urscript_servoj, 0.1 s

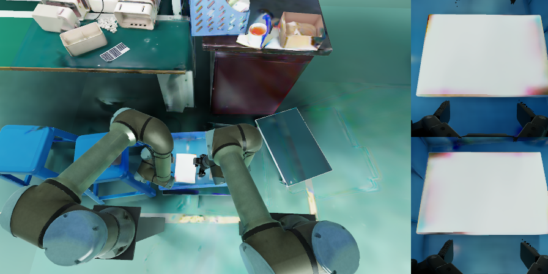R joints 106 23 74 -193 -71 108, 379 42 161, 0 34 -94, 100 0 0, 88. L joints 71 26 83 -207 -109 -111, 381 225 162, 1 -34 -94, -100 -1 0, 88. Camera 53 14 1522, 38 -1 -92, 4 -100 2
servoj([1.8578, 0.3972, 1.2973, -3.3664, -1.2406, 1.8820]) # right
rq_move(0) # right
servoj([1.2335, 0.4527, 1.4422, -3.6060, -1.9013, -1.9294]) # left
rq_move(0) # left

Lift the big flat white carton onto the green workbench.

servoj([1.8621, 0.4248, 1.2580, -3.3532, -1.2405, 1.8782]) # right
servoj([1.2301, 0.4832, 1.4026, -3.5946, -1.9003, -1.9317]) # left
